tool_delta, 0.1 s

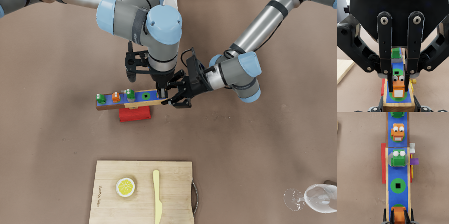R -1 666 363, -3 100 0, -10 -1 99, 18. L 10 706 365, -85 51 -10, -11 1 99, 49. Camera 803, 4 92 39, 100 -4 0

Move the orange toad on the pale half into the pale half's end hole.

R501500504500500500482 L500500500500500500460
